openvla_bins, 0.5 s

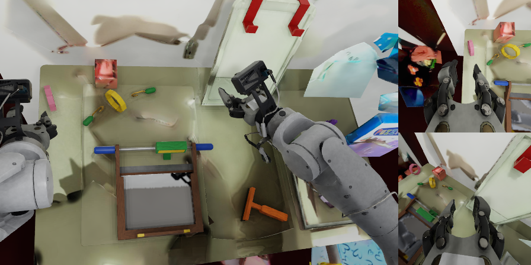R 68 -105 777, -62 -57 54, 77 -58 27, 42. L -354 -32 730, -30 -47 83, 95 -9 29, 34. Camera 866, 24 -36 -90

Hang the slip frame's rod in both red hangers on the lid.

104 156 135 114 140 60 89 128 128 128 128 128 128 69
